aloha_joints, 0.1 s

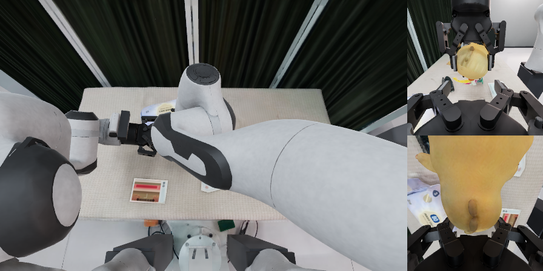R joints 10 5 23 -133 14 142 65, 440 65 184, -1 21 -98, -100 -3 1, 72. L joints -17 18 31 -138 -78 91 111, 439 120 170, 2 -97 -26, -100 -3 1, 85. Camera 170 -2 831, 39 -1 -92, 1 -100 1
[-0.292, 0.318, 0.536, -2.409, -1.353, 1.582, 1.935, 1.00, 0.172, 0.080, 0.398, -2.314, 0.243, 2.478, 1.140, 0.85]

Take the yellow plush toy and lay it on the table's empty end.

[-0.290, 0.318, 0.535, -2.409, -1.355, 1.582, 1.936, 1.00, 0.169, 0.074, 0.398, -2.314, 0.244, 2.474, 1.137, 0.51]
